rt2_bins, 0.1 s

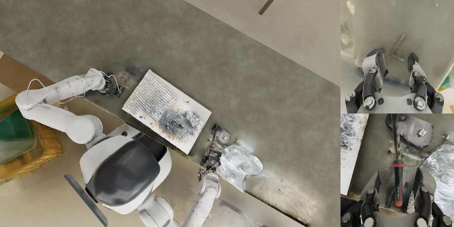R 391 -271 82, 59 40 -70, 56 -83 0, 64. L 157 434 20, 7 -16 -98, -92 -39 0, 40. Camera 280 8 1463, 5 5 -100, 77 -64 1

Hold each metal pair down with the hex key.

0 128 128 128 128 128 128 120 128 128 128 128 128 128 171
